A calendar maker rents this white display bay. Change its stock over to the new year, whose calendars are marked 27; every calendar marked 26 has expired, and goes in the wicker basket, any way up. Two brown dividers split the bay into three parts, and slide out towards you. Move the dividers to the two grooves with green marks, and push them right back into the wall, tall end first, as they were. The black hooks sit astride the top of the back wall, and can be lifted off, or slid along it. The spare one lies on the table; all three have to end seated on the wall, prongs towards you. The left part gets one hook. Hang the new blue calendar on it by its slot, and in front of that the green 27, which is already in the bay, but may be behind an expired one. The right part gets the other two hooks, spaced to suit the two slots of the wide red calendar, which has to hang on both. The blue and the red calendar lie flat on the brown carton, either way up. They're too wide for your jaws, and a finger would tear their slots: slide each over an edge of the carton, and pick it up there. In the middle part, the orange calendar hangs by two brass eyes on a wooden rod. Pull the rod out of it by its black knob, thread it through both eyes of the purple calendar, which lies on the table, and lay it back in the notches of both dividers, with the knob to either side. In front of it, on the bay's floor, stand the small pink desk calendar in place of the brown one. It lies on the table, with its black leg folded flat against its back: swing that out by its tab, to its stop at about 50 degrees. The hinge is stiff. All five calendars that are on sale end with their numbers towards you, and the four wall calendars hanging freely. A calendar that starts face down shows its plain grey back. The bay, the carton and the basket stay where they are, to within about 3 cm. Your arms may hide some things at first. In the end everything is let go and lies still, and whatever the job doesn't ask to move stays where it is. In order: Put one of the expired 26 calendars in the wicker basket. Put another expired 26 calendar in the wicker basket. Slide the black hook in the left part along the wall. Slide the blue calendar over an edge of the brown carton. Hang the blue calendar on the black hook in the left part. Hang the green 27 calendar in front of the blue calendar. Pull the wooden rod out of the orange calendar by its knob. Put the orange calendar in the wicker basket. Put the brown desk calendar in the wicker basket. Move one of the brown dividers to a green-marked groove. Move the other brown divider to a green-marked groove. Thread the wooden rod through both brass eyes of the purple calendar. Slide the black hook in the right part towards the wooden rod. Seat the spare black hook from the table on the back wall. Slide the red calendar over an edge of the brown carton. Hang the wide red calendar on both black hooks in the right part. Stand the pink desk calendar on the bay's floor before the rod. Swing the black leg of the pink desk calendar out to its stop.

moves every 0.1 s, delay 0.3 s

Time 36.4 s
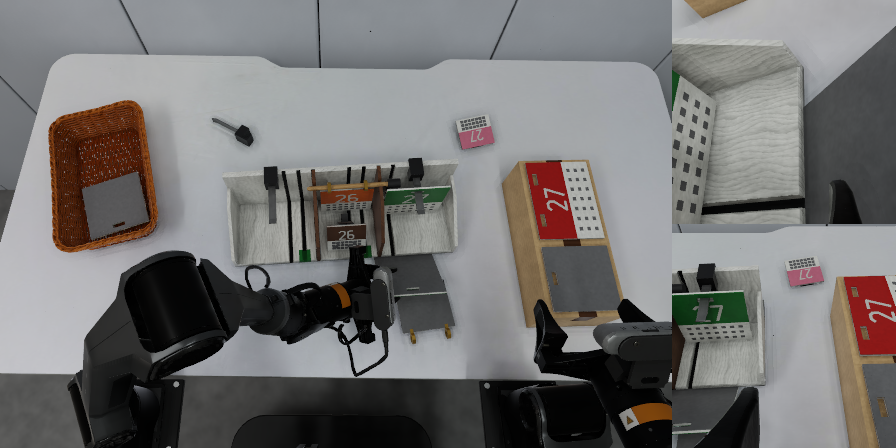C568 R578648282500548588600502499100 L527701304573557538510546412042

L499496500503504502500
L501497498503504501500
L503497497503505501500
L504497497503506501500
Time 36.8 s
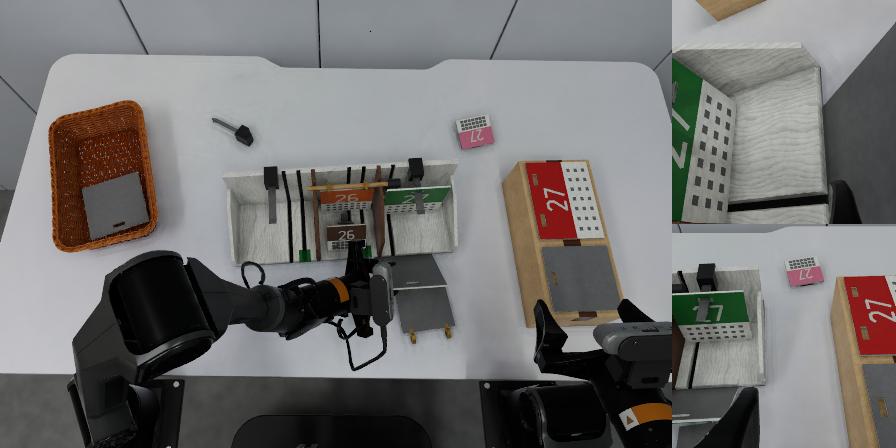C568 R578648282500548588600502499100 L526699307572557540510549413042

L504497498503506501500
L505497495503506500500
L506497494503506500500
L506497495503506500500
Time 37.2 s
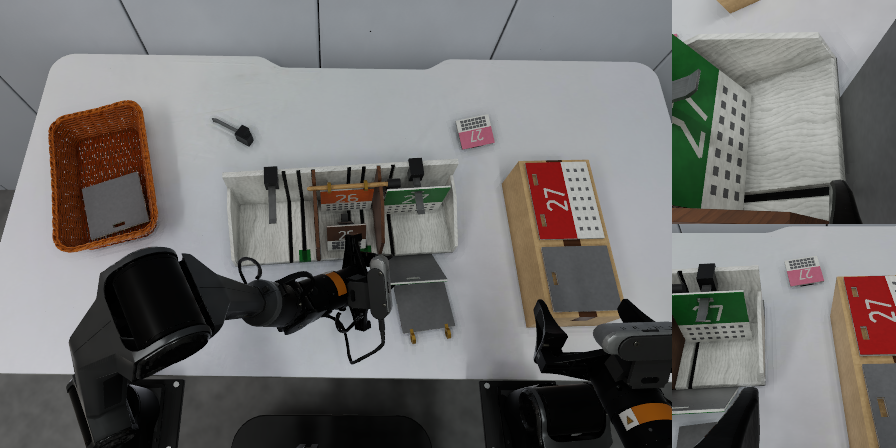C568 R578648282500548588600502499100 L525699310571557542510550414042

L506497494503506500500
L506498492503506501500
L506499490503506501460
L507499490502506501460
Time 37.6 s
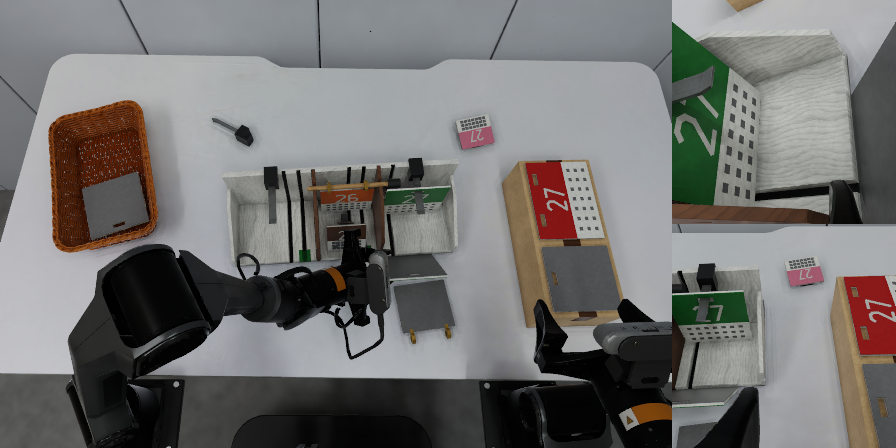C568 R578648282500548588600502499100 L525698312571556542511551415042

L506499490502506500474
L506499490501505500494
L505497494502504499500
L504497496502503499500
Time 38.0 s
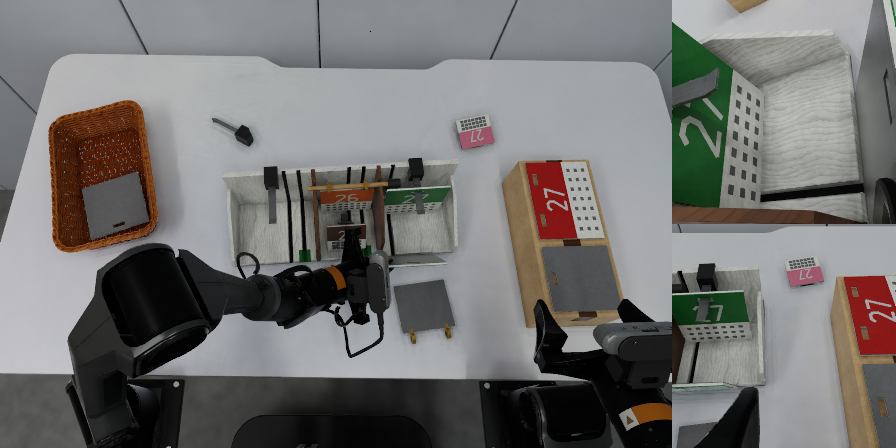C568 R578648282500548588600502499100 L525699310571557541508551414005

L503497497502502499500
L503497498
L502498499
hold
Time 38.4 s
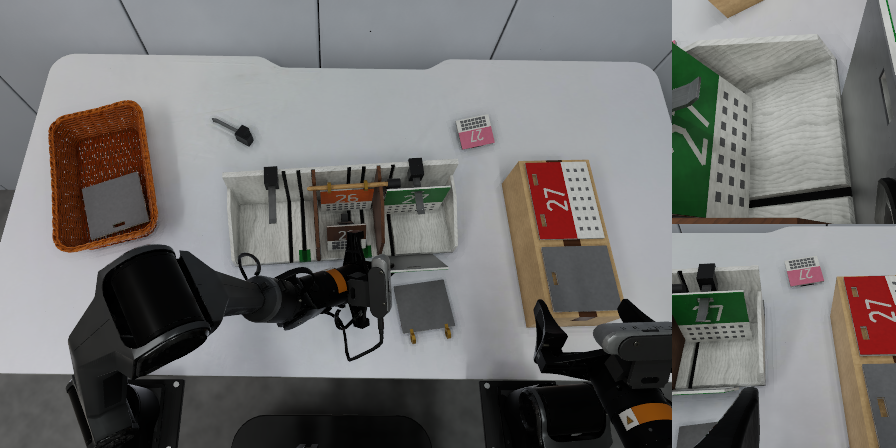C568 R578648282500548588600502499100 L525699310572557540507552415004

hold
hold
L500495498
L500491497
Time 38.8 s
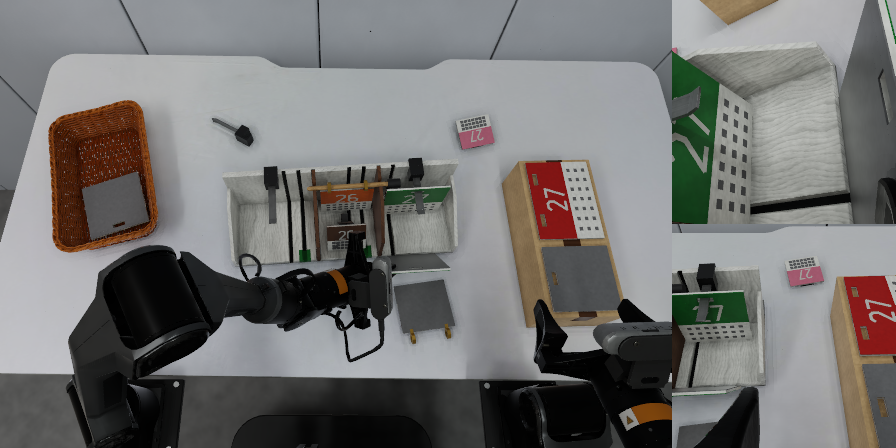C568 R578648282500548588600502499100 L526698309572556540506552415004

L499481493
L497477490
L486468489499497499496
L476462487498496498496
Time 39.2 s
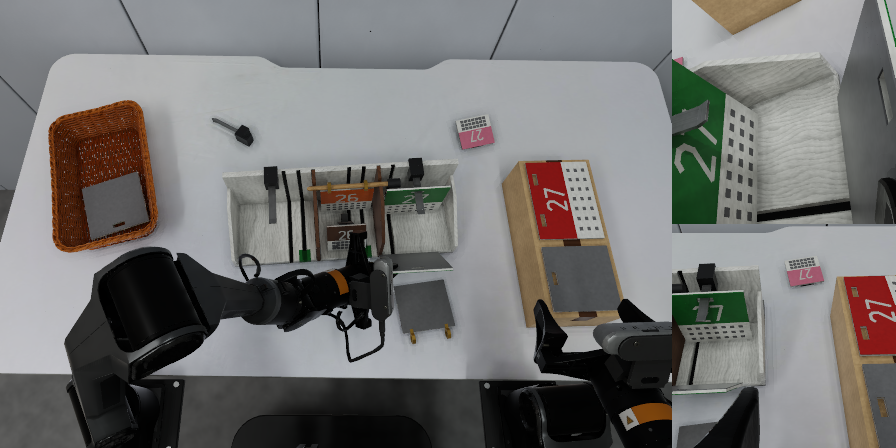C568 R578648282500548588600502499100 L527694309574553540506555417004

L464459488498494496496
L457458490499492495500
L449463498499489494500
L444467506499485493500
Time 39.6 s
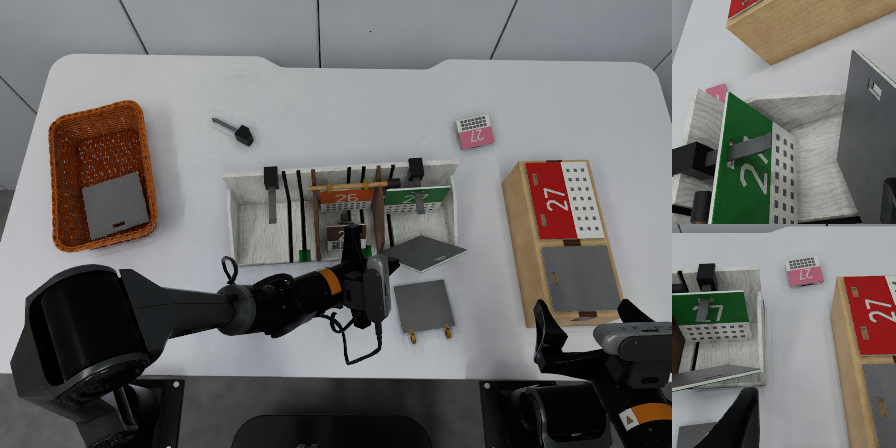C568 R578648282500548588600502499100 L522677307577546545512558419000

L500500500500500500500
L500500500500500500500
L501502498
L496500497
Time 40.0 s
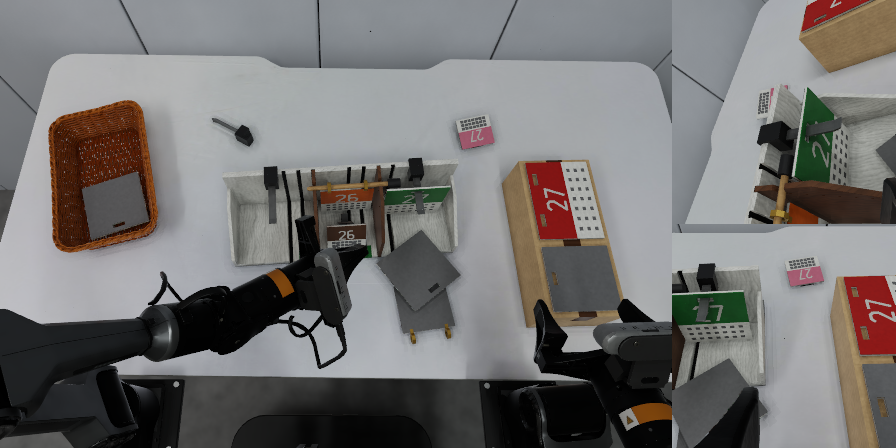C568 R578648282500548588600502499100 L510663308575536555526560424000

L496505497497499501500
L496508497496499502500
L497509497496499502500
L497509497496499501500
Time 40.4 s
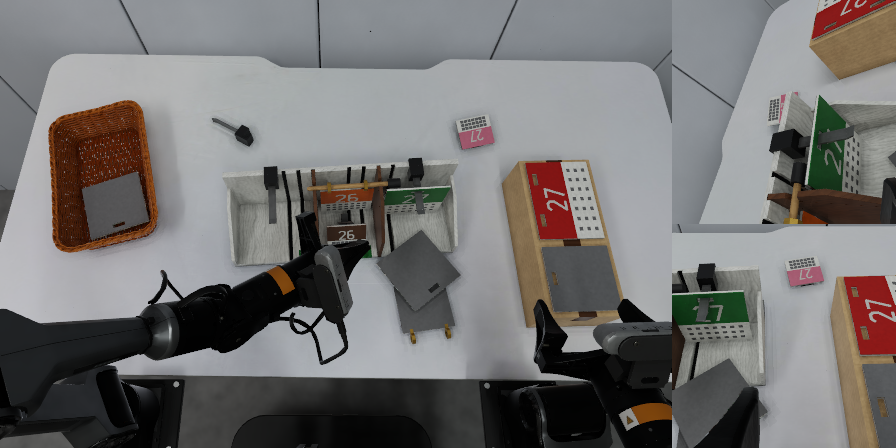C568 R578648282500548588600502499100 L511662308577534554525562425000

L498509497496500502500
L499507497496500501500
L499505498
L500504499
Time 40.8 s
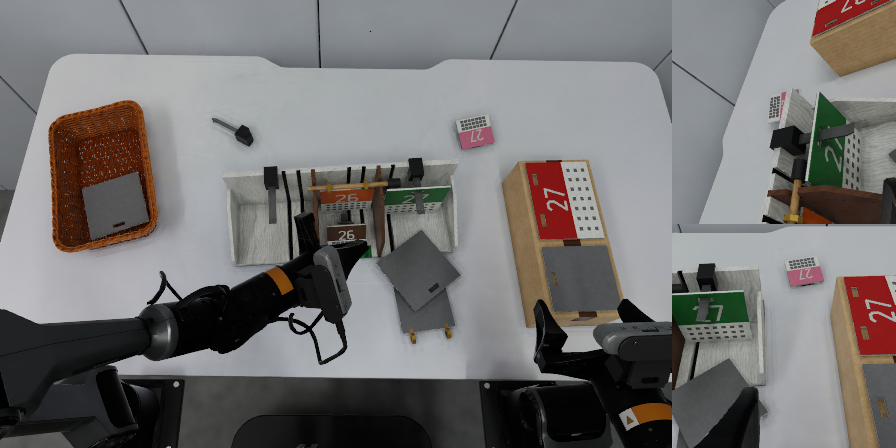C568 R578648282500548588600502499100 L511663308576535554525561425000

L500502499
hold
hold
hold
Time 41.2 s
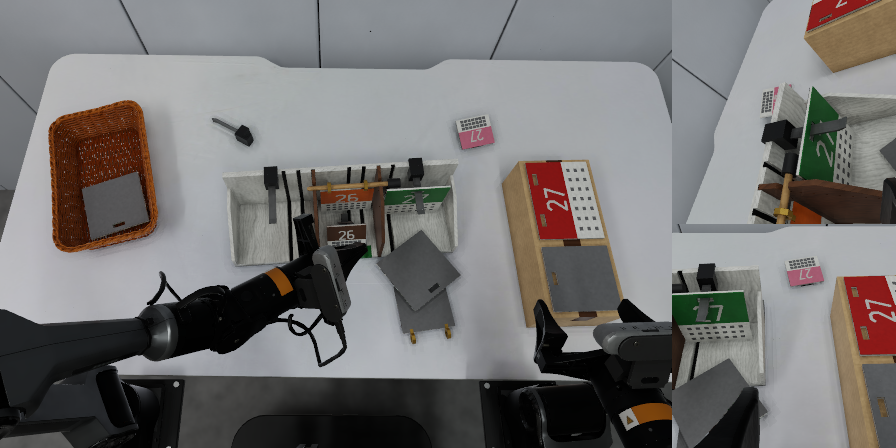C568 R578648282500548588600502499100 L511663307576537554526559423000

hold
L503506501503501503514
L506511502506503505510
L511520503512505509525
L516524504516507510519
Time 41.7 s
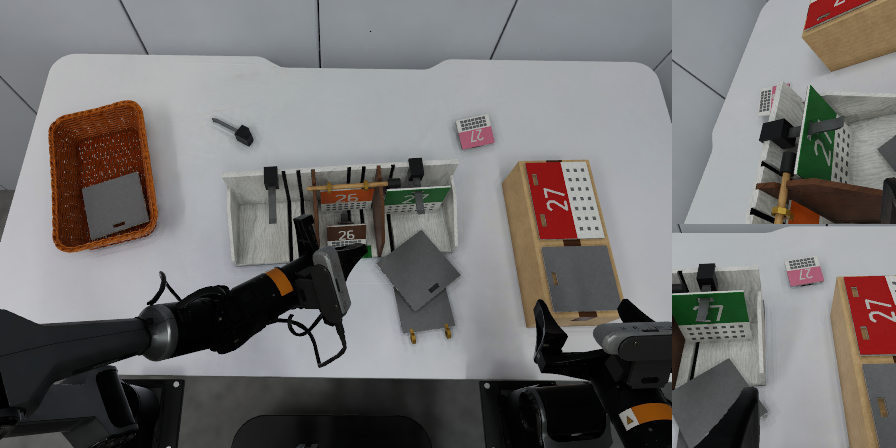C568 R578648282500548588600502499100 L511664307576537553525559423004

L519525504519508511530
L520524506521508511522
L520522506521508510530
L520522507521508510521
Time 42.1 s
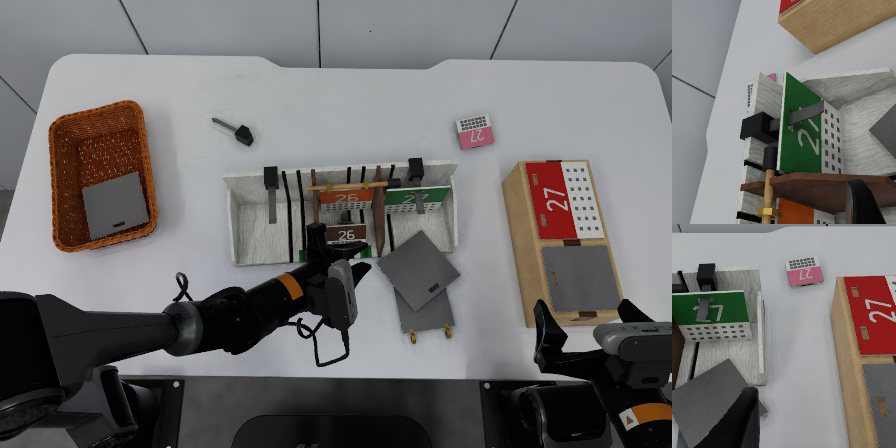C568 R578648282500548588600502499100 L513675307574542552509571430041

L519523507521508510530
L518524506521508510522
L518524506521508510517
L517522505521507509508
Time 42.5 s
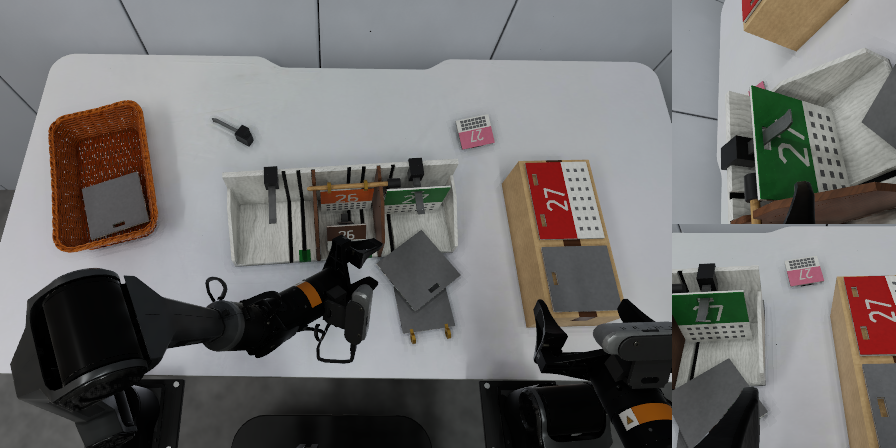C568 R578648282500548588600502499100 L519686308574542552491584446082

L513513505516505505500
L511509505513503503500
L510508505511502502500
L510509505510503502500
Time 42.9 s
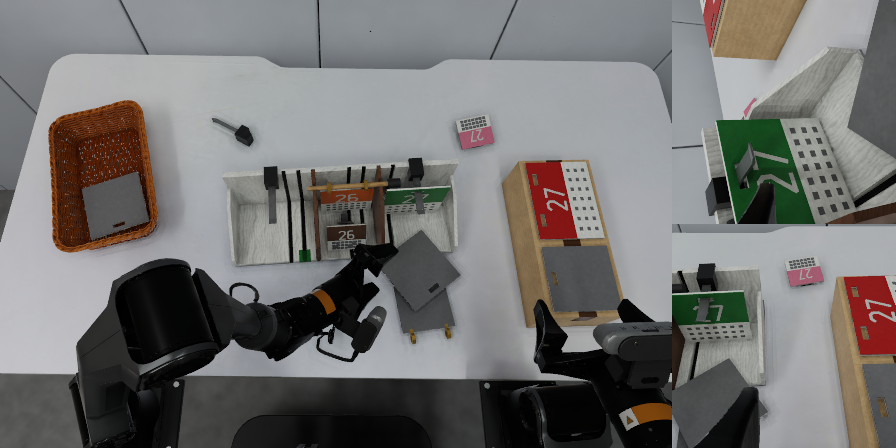C568 R578648282500548588600502499100 L523696308574541553475590465098

L509507505509502502500
L507502504507501500500
L507501504506501499500
L507501505504500498500
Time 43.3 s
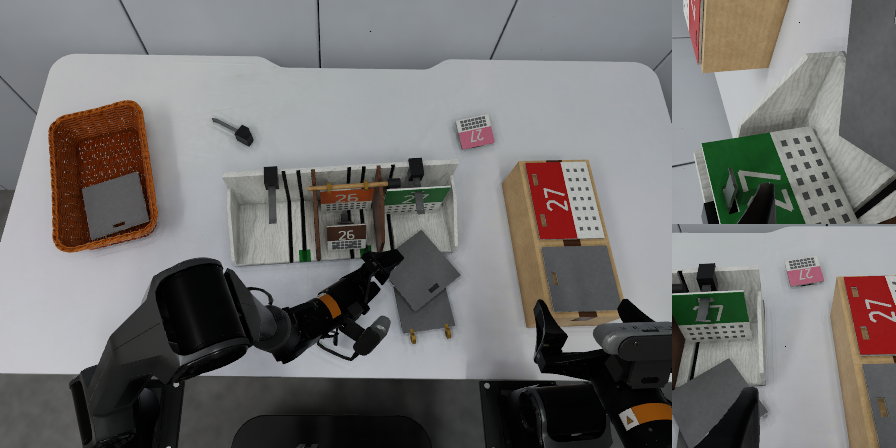C568 R578648282500548588600502499100 L525701308574540553469591474098

L507501505503500498500
L507501505503500498500
L507502505503500498500
L506499505503499498500
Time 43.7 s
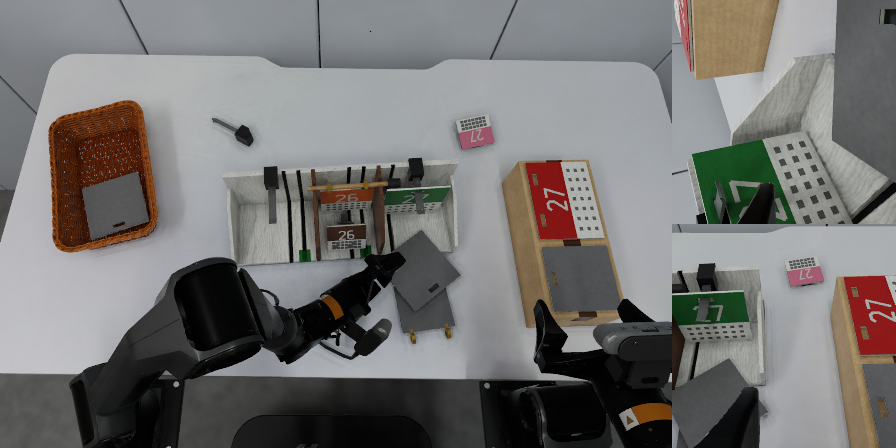C568 R578648282500548588600502499100 L525704309574540554468592476098

L505496505503499498500
L504494504503500498500
L504494504503500498500
L504494504503500498500
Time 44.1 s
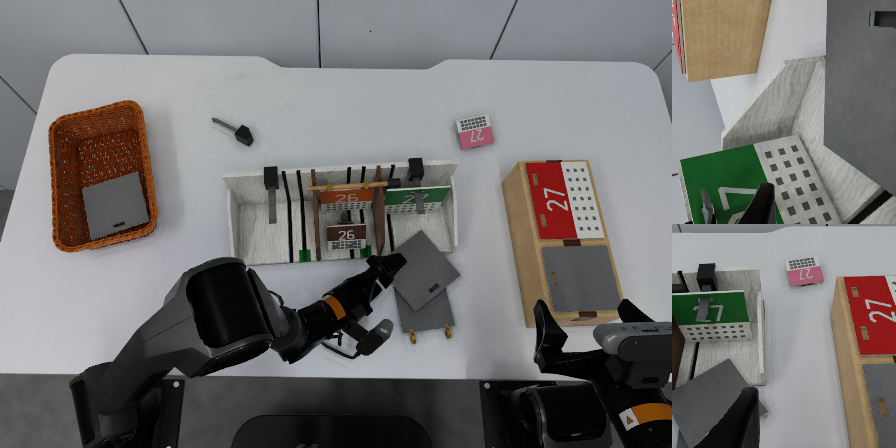C568 R578648282500548588600502499100 L526706309574540554468592476098

L504494504503499498500
L503495504502500498500
L502498502
hold
hold
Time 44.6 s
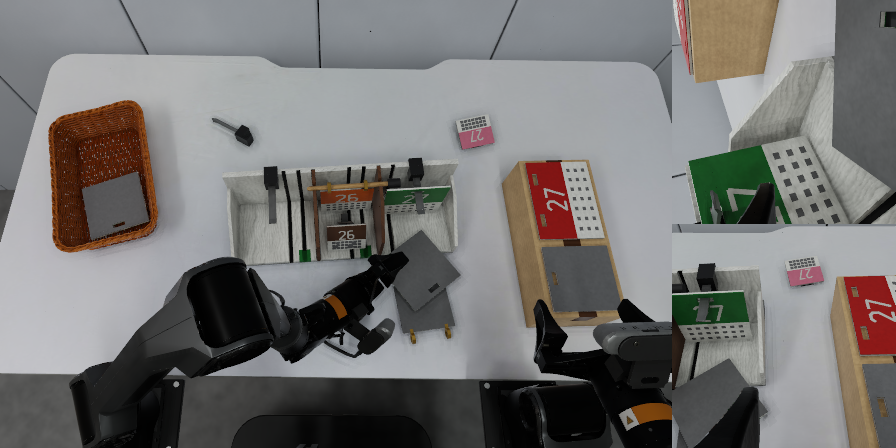C568 R578648282500548588600502499100 L527704310575538554469593478098

hold
hold
L501501501
L501501501
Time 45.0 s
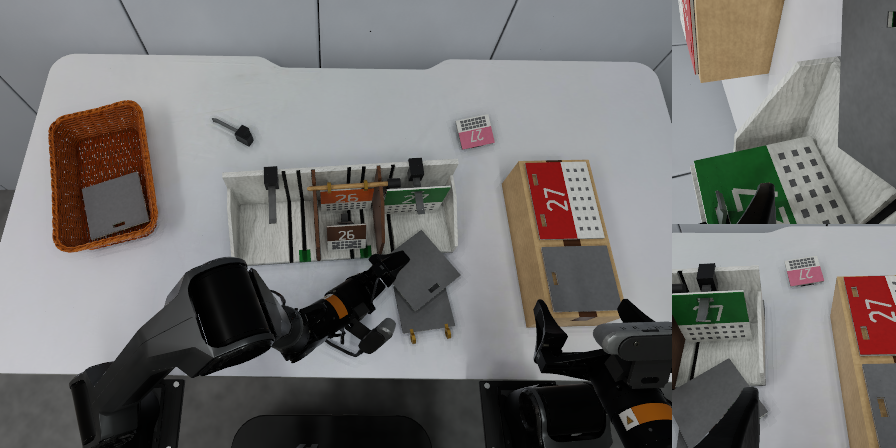C568 R578648282500548588600502499100 L527704310575537555470593479098

L503503502500499499500
L504505502
L504505503
L504504504
L505502504
L506500504
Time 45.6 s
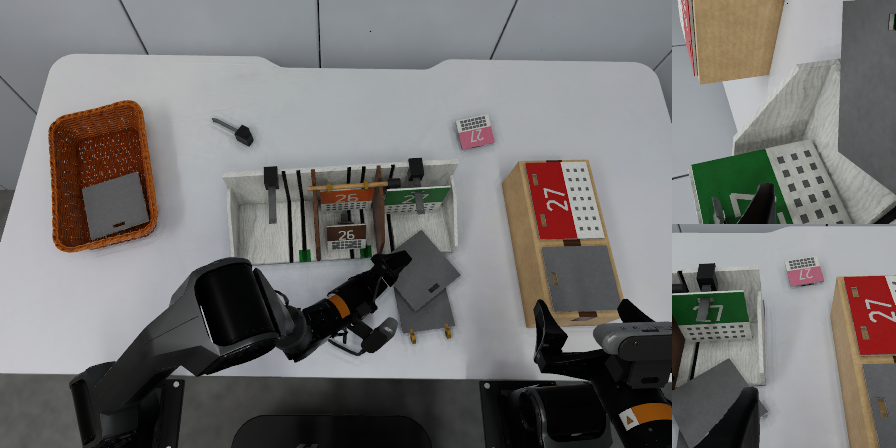C568 R578648282500548588600502499100 L529706310575536555470593479098

L505501505
L505502505
L504504505
L504504504
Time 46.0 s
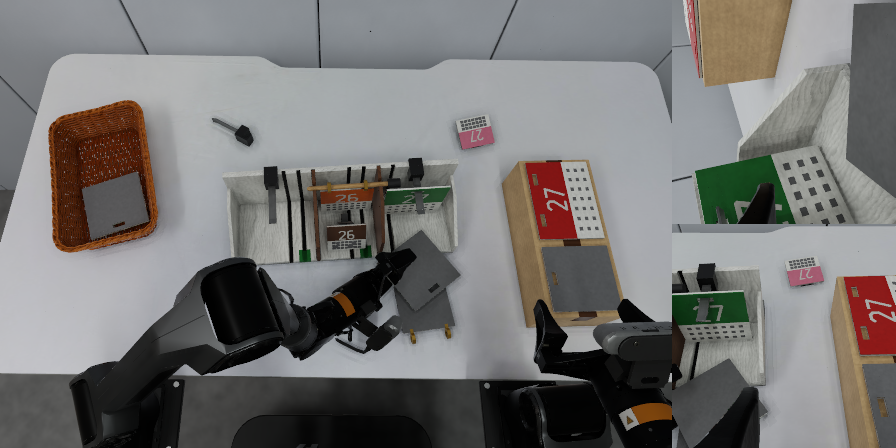C568 R578648282500548588600502499100 L531705312576534555472594480098

L503504503
L503504502
L501504501
L500504500
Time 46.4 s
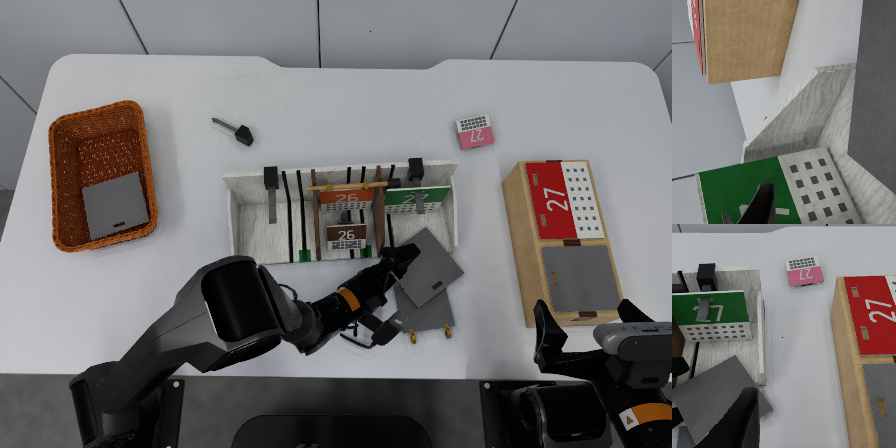C568 R578648282500548588600502499100 L533705314576534556473594479098

L499505499
L499504498
L499504498499500502490
L499503499499500502490
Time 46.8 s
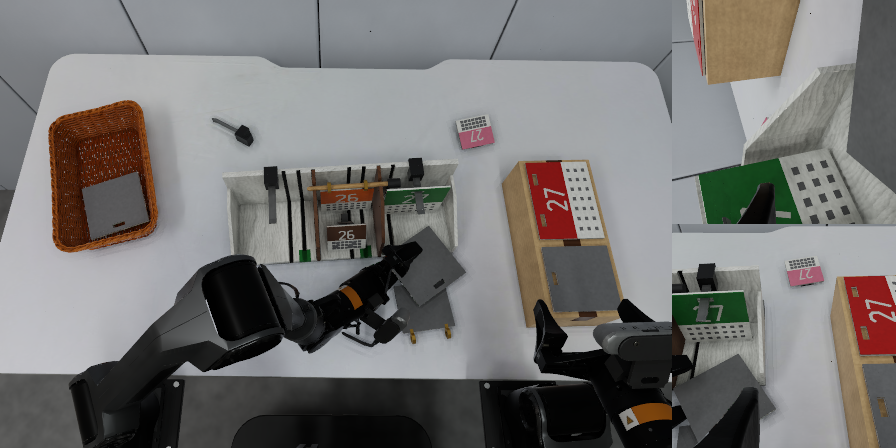C568 R578648282500548588600502499100 L534705314575535556473594479098

L499502500499500501494
hold
hold
hold
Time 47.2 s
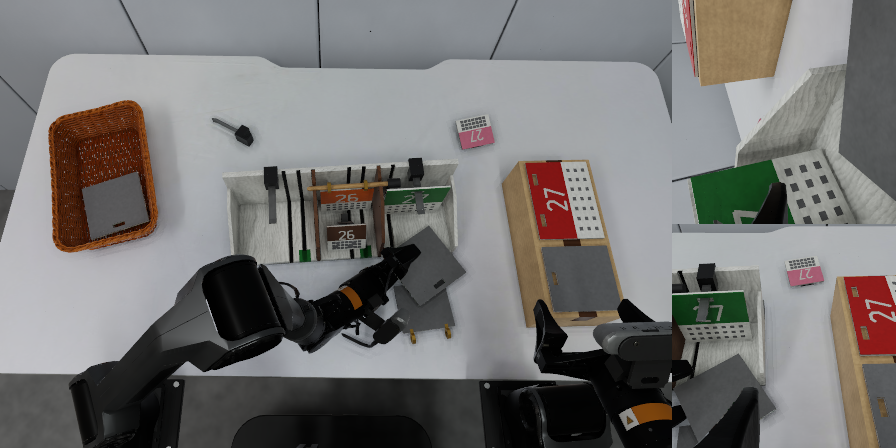C568 R578648282500548588600502499100 L533706314575537555471593478089

L500499500500500500477
L500499500500500500477
L500499500500500500467
L501498500500500500476
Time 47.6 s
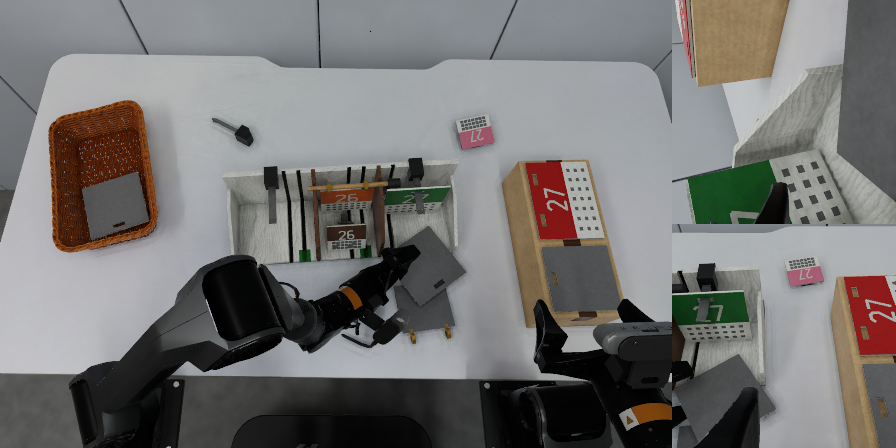C568 R578648282500548588600502499100 L533706314575537555470593478076

L501498500500500500467
L501498500500500499476
L501497500500500499481
L501497500500500499491
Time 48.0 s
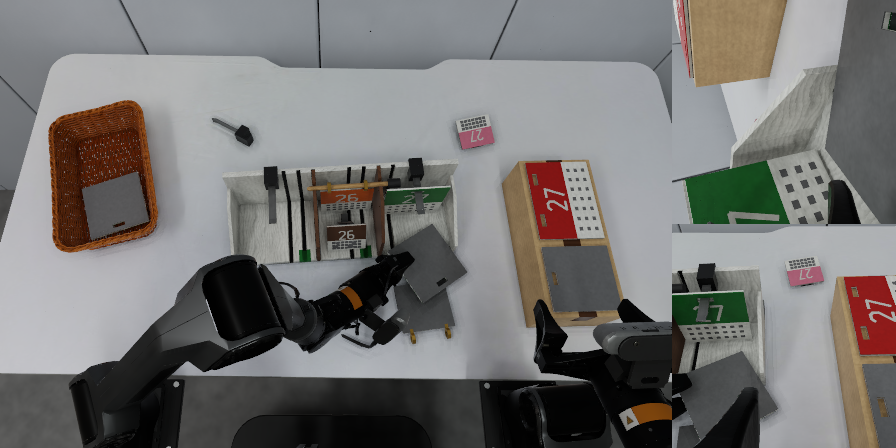C568 R578648282500548588600502499100 L533707314575538555470593478030

L501497500
hold
L500499500500500500488
L500500500500500500488
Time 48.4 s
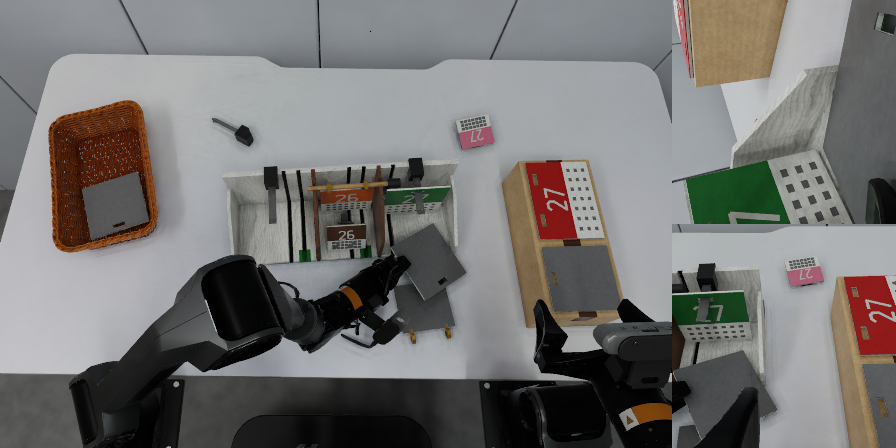C568 R578648282500548588600502499100 L533706314575537555470593478012

hold
hold
hold
hold
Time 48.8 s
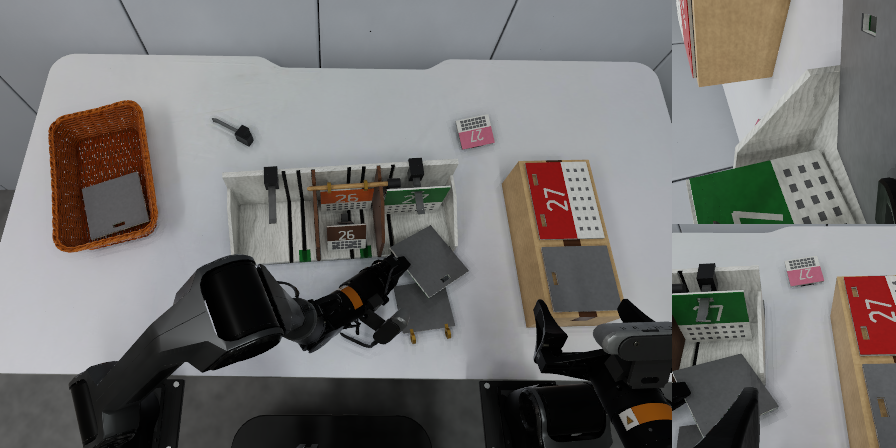C568 R578648282500548588600502499100 L533706314575537555470593478004

hold
hold
hold
L500500500500500500514
L500500500500500500510
L500500500500500500505
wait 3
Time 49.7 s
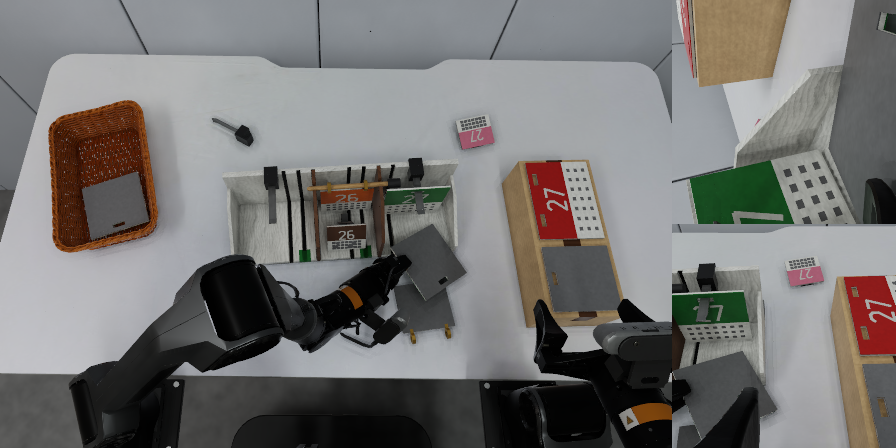C568 R578648282500548588600502499100 L533706314575537555470593478013

L501500501
L502500502
L504500503
L506501504
L505502504
L504503503
